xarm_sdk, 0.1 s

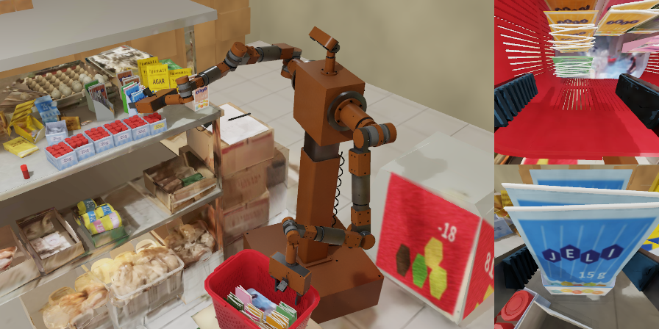R 743 -245 89, 56 -77 -31, -81 -58 0, 77. L 372 500 -429, 3 2 -100, 48 -88 0, 88. Camera 906 1538 957, -28 -78 -56, -94 34 0
right.set_servo_cartesian([742.8, -244.7, 88.6, 179.8, -72.0, -54.0])
right.set_gripper_position(741)
left.set_servo_cartesian([371.8, 500.5, -428.7, -180.0, -1.9, 28.8])
left.set_gripper_position(848)

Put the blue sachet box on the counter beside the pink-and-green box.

right.set_servo_cartesian([742.9, -245.3, 68.8, 181.3, -72.3, -56.5])
right.set_gripper_position(688)
left.set_servo_cartesian([369.3, 500.3, -427.4, -180.0, -1.8, 28.5])
left.set_gripper_position(850)
